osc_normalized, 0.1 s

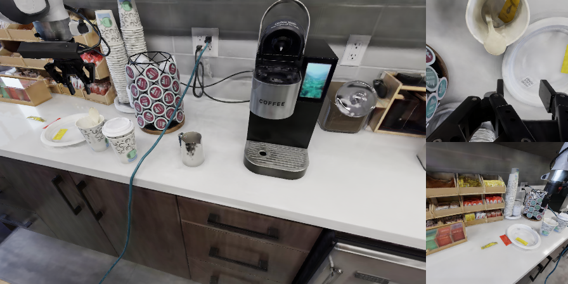R 577 53 190, 6 8 -100, -43 90 5, 46. Camera 78 -567 478, 76 24 -61, 29 -96 0

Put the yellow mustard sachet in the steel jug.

[-0.022, 0.147, -0.102, -0.053, 0.106, -0.007, -0.05]
